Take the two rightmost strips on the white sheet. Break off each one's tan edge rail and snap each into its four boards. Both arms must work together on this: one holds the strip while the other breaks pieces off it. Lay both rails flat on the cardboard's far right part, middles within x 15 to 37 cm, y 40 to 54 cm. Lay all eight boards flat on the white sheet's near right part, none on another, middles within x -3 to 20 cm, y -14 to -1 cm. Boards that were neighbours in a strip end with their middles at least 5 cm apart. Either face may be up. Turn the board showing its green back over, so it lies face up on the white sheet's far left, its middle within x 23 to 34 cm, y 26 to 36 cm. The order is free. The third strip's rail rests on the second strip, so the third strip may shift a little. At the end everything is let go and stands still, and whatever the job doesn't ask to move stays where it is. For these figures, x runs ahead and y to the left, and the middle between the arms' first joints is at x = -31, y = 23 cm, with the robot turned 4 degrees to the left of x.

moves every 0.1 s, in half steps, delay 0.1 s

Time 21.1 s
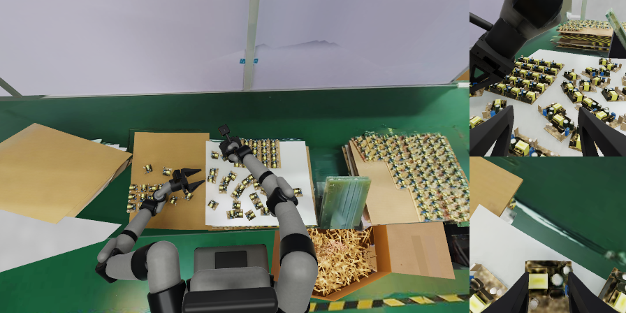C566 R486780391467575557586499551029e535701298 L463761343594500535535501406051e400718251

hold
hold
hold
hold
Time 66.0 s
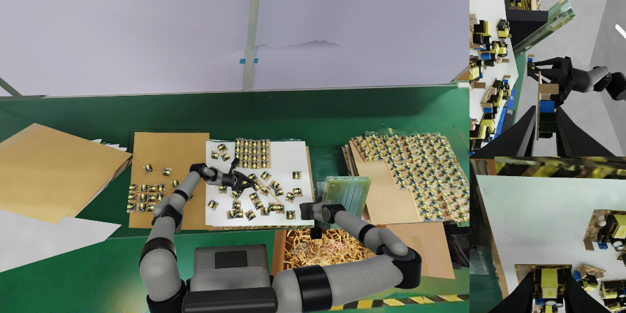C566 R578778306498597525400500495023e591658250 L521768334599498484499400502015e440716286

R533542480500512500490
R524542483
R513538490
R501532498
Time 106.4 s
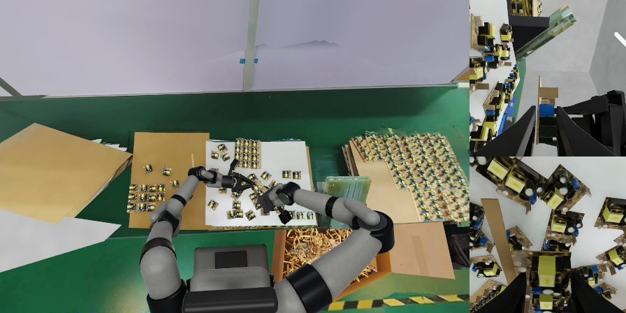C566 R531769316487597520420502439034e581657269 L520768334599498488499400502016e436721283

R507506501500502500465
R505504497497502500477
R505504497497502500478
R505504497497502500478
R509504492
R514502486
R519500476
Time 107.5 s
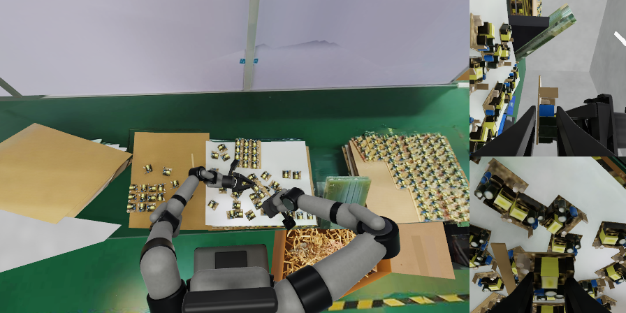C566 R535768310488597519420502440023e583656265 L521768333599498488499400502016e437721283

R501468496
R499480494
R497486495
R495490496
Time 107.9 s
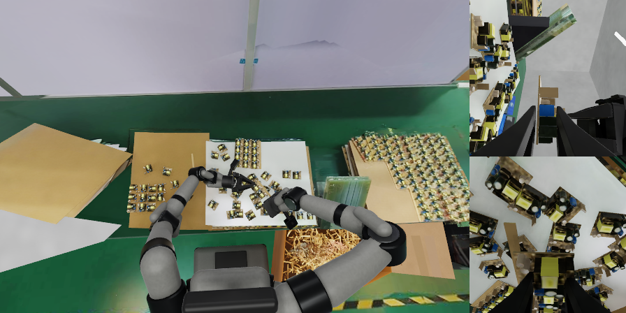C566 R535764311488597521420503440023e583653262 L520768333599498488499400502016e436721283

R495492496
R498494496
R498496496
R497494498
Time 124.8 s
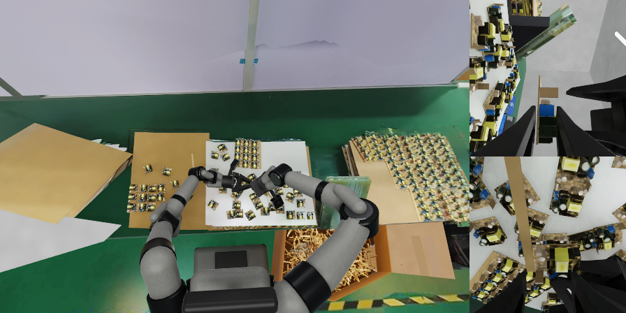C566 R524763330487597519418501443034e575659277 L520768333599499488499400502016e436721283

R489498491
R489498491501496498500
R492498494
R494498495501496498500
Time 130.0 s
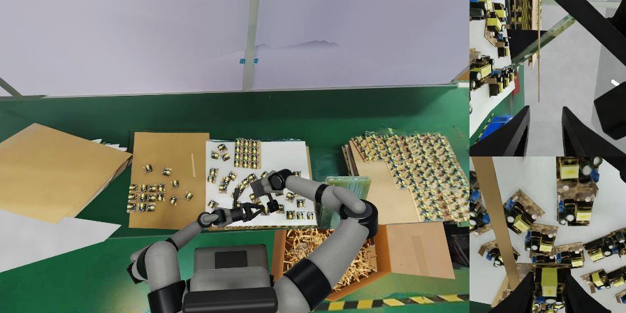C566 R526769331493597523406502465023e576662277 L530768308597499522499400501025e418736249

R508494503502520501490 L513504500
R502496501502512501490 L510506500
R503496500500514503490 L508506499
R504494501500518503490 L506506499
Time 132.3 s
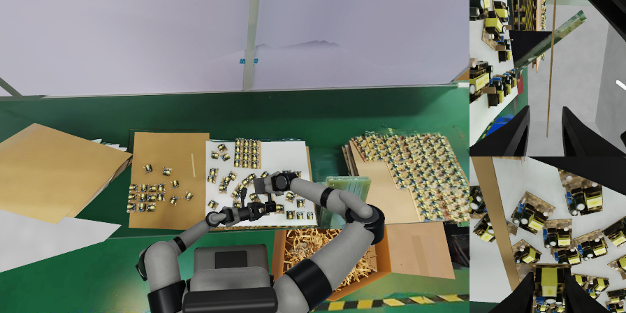C566 R529768332497597526401500486023e579662274 L539770308598500522500400500025e424739251

L510498503
L506500502
L504500501500500500474
L502500501502500501474
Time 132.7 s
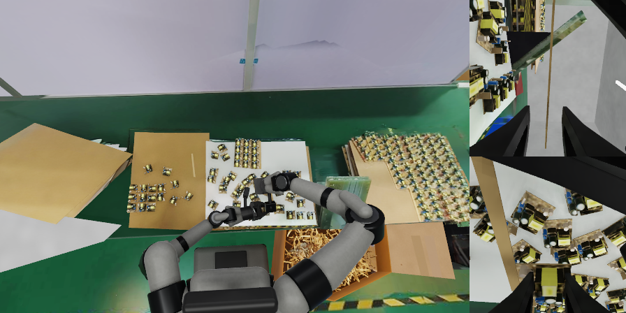C566 R529768332497597526401500486023e579662274 L540770309598500522500400500018e426740252

L500500500500500500488
hold
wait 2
R492498501
R484496500
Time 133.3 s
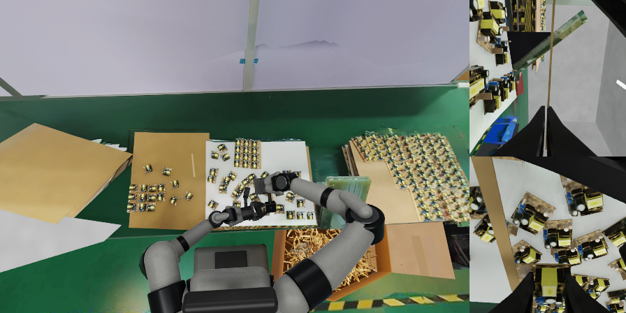C566 R529768332497597526401500487023e579662275 L541770309598501522501400500001e426740252

R477492500
R470488499
R468480498
R472474496
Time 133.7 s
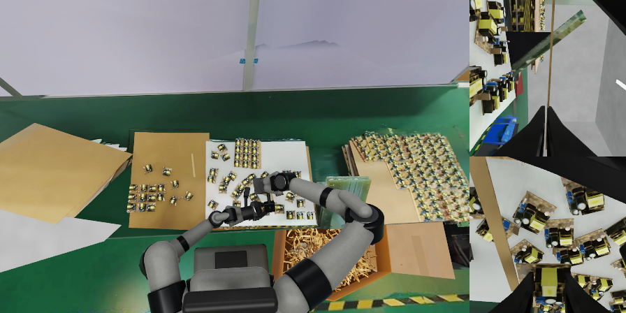C566 R527767331497597525401500488023e578661275 L541769309598500522500400500001e426740252

R486476502
R500482503
R498488499
R500488500
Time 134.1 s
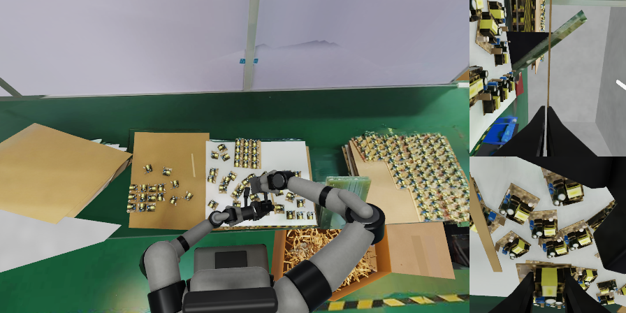C566 R525763332496597526401500487023e578660275 L541770309598500522500400500001e426740252

R502488501
R503488500
R503490500
R503492500
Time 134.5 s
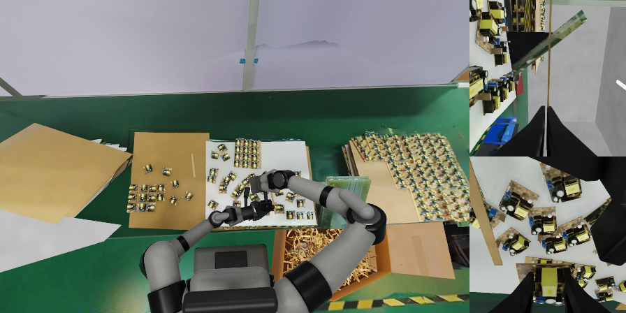C566 R525762332496597526401499487023e578659274 L541770309598500522500400500001e426740252

R503492500
R503494500
hold
hold
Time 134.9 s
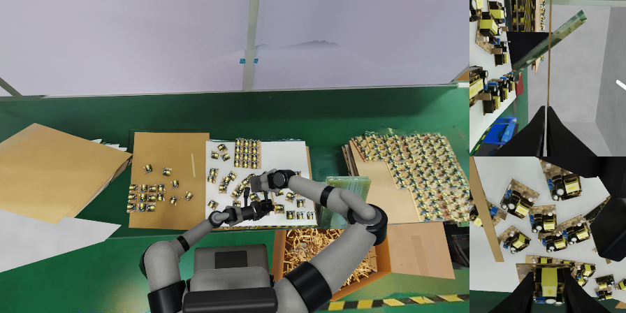C566 R525761332496597526401500487023e578658274 L541770309598500522500400500001e426740252

hold
hold
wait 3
R504500501501504498490 L488498499
R510500500500508500490 L477498494
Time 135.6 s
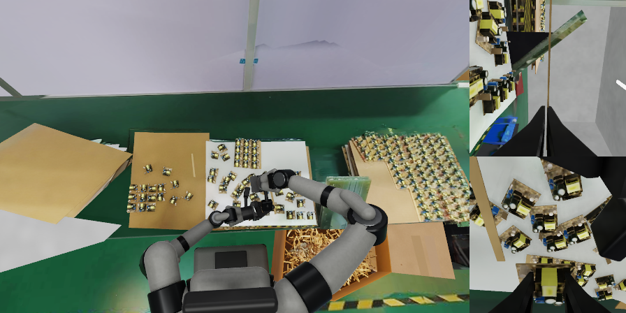C566 R525760332497597526401500487023e578658273 L541770309598501522501400500001e426739252

R518500499500514500490 L451500492
R528502499500520500490 L432500492
R523502500500518500490 L441502494
R525504497500518500490 L444504507499500507499
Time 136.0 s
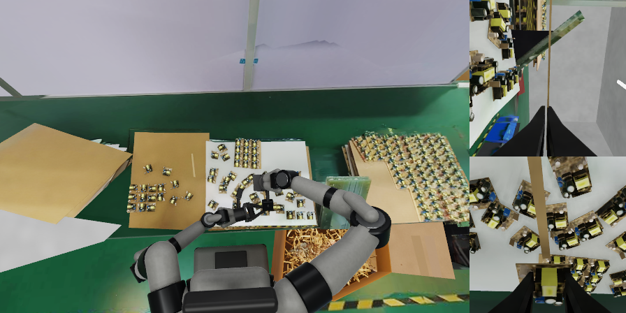C566 R529760332500597526400500498023e580658271 L529771307597502522503400500001e418735250

R527504495500520500490 L440500521500500513499
R534506496500524500490 L430498534501500518499
R524506499500518500490 L450506522499500514499
R522508497497516500490 L455506518499500514499
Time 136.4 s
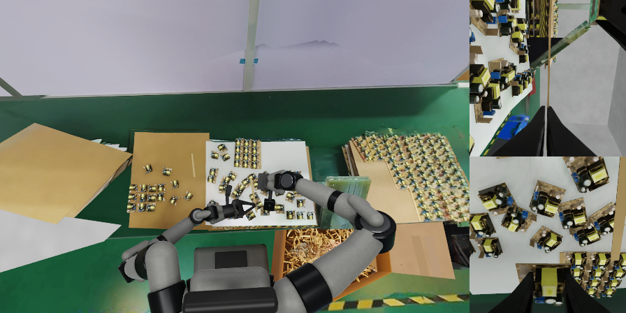C566 R534759332503596527401500511023e581657269 L519771312597510523510401500001e411730251

R525510497497520500490 L447506525498500516499
R533510500500524500490 L432508535497500520499
R525510497500518500490 L448504530500500516499
R524514496497516500490 L453506524499500514499
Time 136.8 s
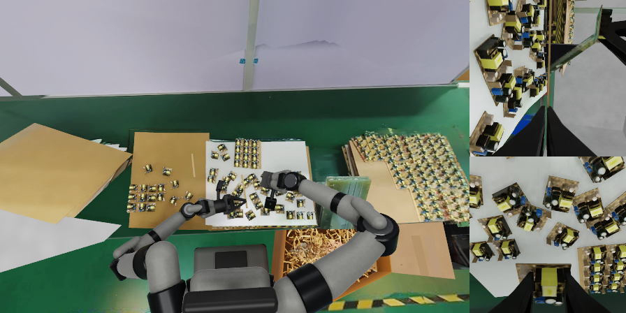C566 R540760333507596526403500525023e583657267 L508771318595521523522402500001e406724253

R525516497499520502490 L442510526496500518499
R531516499500524500490 L430514531497500520499
R527512498498518499490 L447506532500498516499
R524516499497518500490 L452506526499500514499
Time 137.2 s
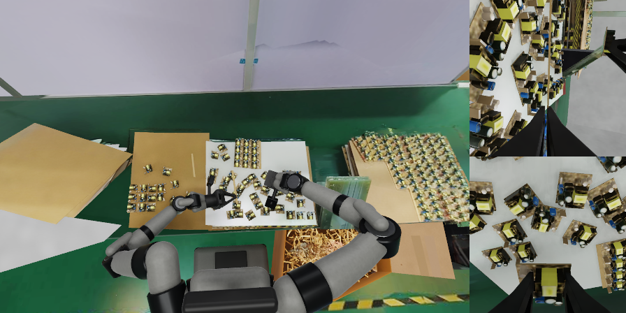C566 R544761333509596525407500537023e584658266 L497773324592532524533405501001e403718255

R529518502500522500490 L443508527496500518499
R539520502498526499490 L431512532497498520499
R529514502498518499490 L448502530500498516499
R527516501498518499490 L452504526499500514499
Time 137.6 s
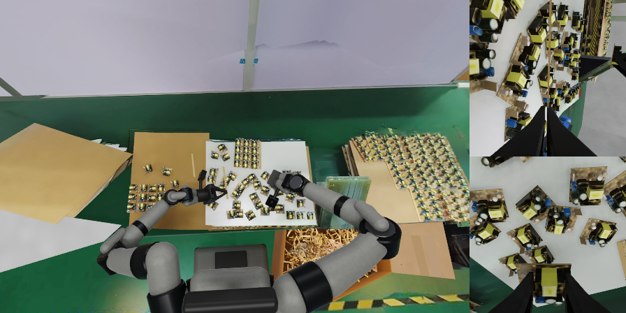C566 R548764333512597522412500548023e585659266 L488774328588541523542409503001e401714257

R529516505500522500490 L443508527498500516499
R536518506500526500490 L432508535498500519499
R528514504500518500490 L452500529499500514499
R526514503498518499490 L453502527499500514499
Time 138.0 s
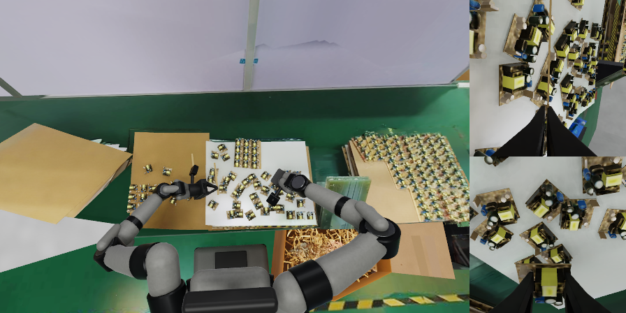C566 R552766334515597520419500559023e585660266 L477776333583550523551414504001e400710260

R529516505498522499490 L445506528498500516499
R536520506501524498490 L430508537498498522499
R524516501501516498490 L455502528500500516499
R524516501500518500490 L459502526502502514499
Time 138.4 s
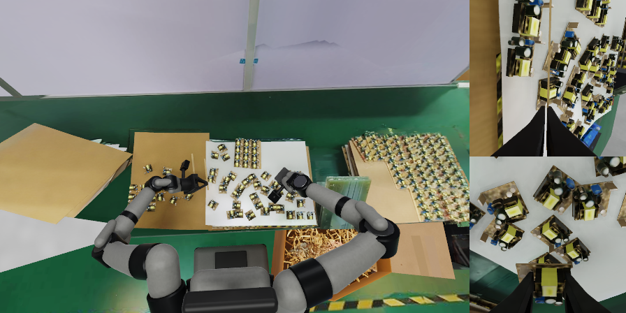C566 R557768335518597519428500569023e585662267 L466777339577560523560420506001e400707263

R529516505500522500490 L448506528499502517499
R536518506498526499490 L432506535498498519499
R526516500498518499490 L454498530500498513499
R526516503500520500490 L459504526499500514499
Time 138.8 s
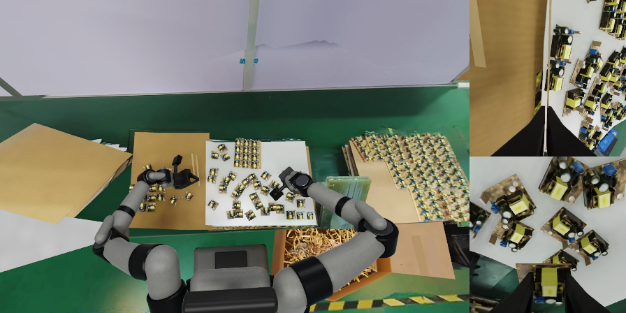C566 R563770335520597516439500579023e586664267 L453778345569568523569428507001e402705267

R532520505500526500490 L451510527498502519499
R535520504498524499490 L445510531499500517499
R536524503498528499490 L459512526500500513499
R539526505500534500490 L474524520500502510499
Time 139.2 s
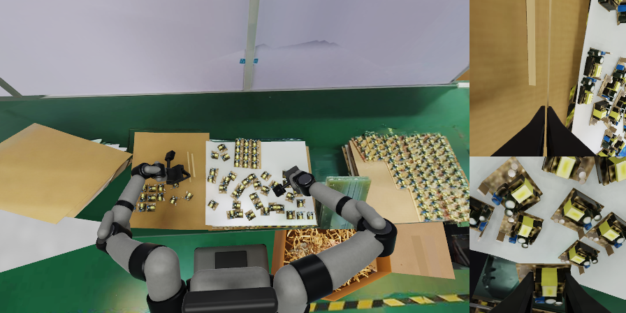C566 R568773336522597512452500588023e586666268 L444781350561576522577436508001e404704270

R546528506498538499490 L489536511
R545530505497538500490 L495540506
R535530504499534502490 L503532502
R532532502498532499490 L504526501
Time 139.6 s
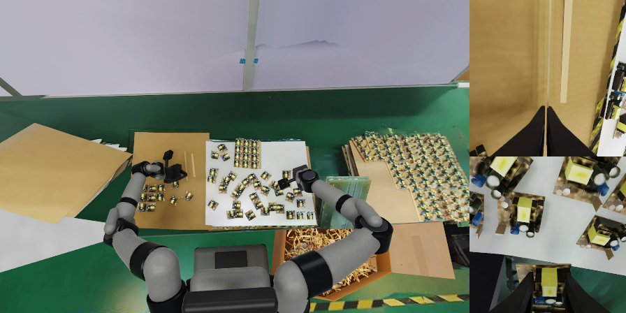C566 R578776338524597506477500597023e586670270 L440787352558579522579440507001e408705274

R521532499498524499490 L507516501
R513530500499516502490 L506512499
R507534501499508502490 L503504500500500497515
R509540502 L499498502501500498515
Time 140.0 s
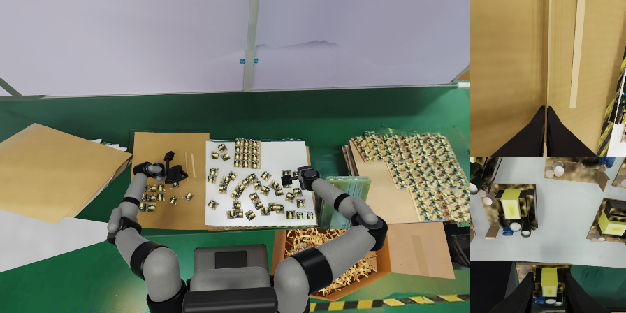C566 R583782339525597501492501600023e586675272 L441790352558578521579439507003e409706275

R503540500 L497496500501500498511
R496534502 L497496500
R495522506 L490490500
R497514508 L486482499
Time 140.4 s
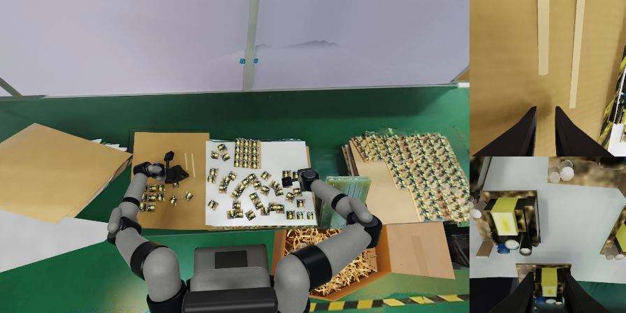C566 R583787338525597500494502600023e585678273 L440790352559578521579439507014e409706274

R498508506503498500514 L481468498501500498535
R499506504503498500514 L484454498500500497535
R498506506503498500512 L488438499500500500521
R498506503 L490432500
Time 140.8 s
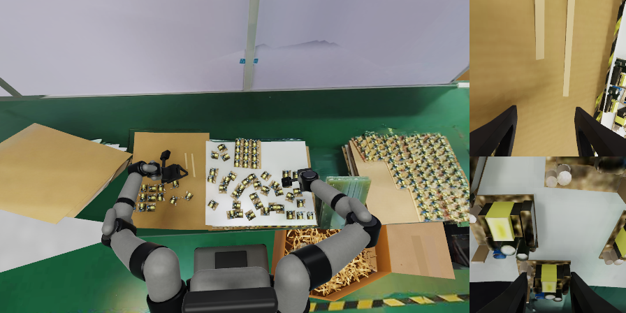C566 R583788338525597500493502600033e585678273 L437784352560577522578438507047e406703273

R498496503 L494448498
R499486502 L492468497
R496462502 L495486493
R496440499 L499492494
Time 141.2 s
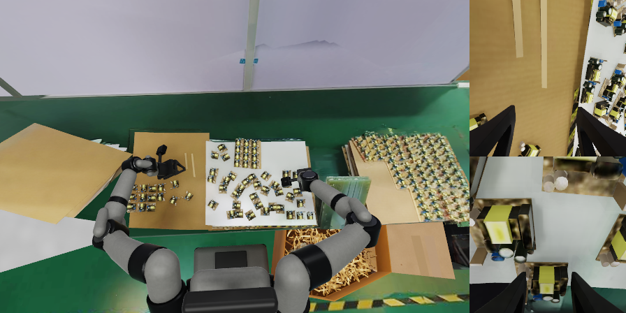C566 R582786339524597502491500600034e585677273 L436773352559577523578438507048e403698271

R495434496501502498516 L499498494
R493444492500504497516 L501498496
R489458489498502499509 L501500496
R490472490 L501500496
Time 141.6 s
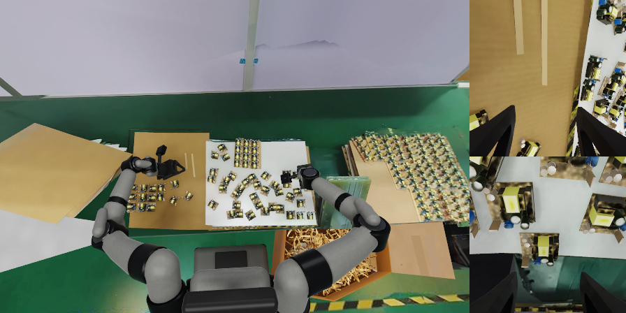C566 R579775339524597503491499600048e586670270 L436773352559578522579438507048e403698271

R497476490
R499480489
R495482491
R495484491
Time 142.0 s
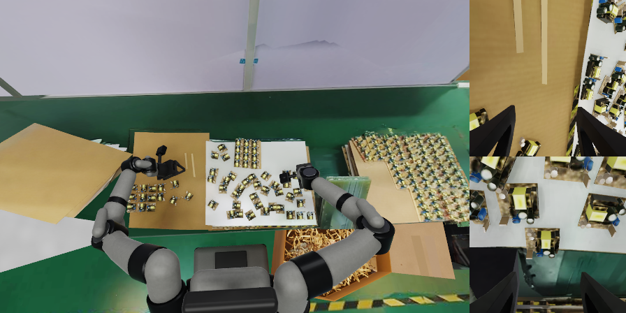C566 R578771338525597503491499600048e586668269 L436773352559578522579439507048e403698271

R497488490
R500490490
R500490490
R499490492
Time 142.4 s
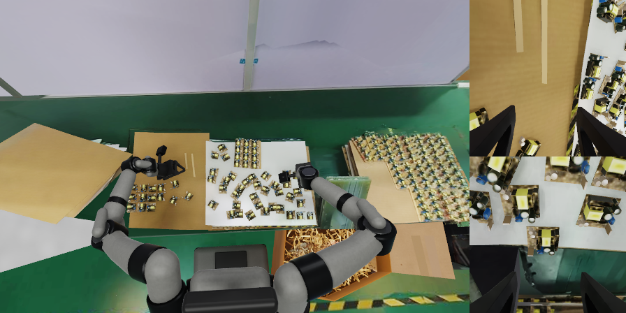C566 R577769338525597503491499600048e586666268 L436773352559578522579439507048e403698271

R501492493
R502494491
R500494490
R502498491
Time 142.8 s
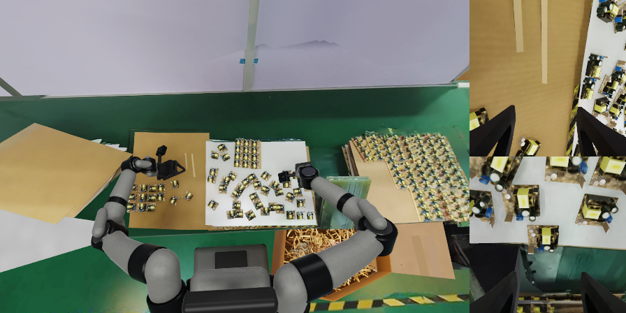C566 R576767338525597503491499600048e586666268 L436773351559578522579439507048e403698271

R502498494
R503498492
R503500492
R502500494
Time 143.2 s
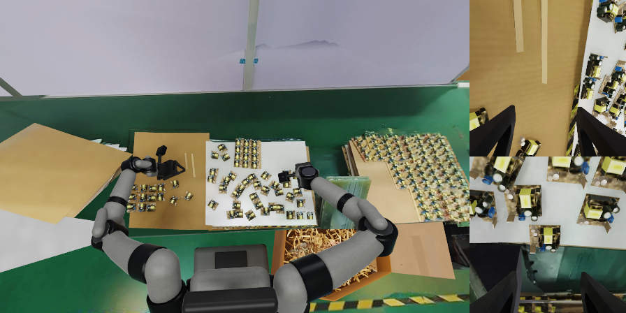C566 R576767337525597503492499600048e587665268 L436773351559578522579439507048e403698271

hold
hold
hold
hold
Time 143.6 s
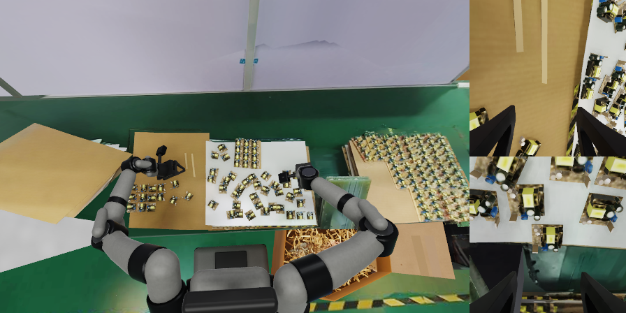C566 R576767337525597502492500600048e587665268 L436773351559578522579439507048e403698271

hold
hold
hold
hold
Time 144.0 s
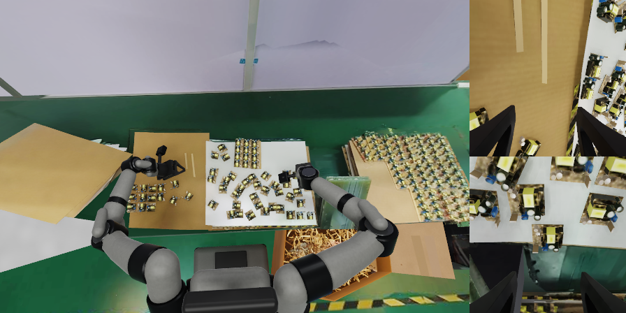C566 R576767337525597502492500600048e587665268 L436773351559578522579439507048e403698271

hold
hold
hold
hold
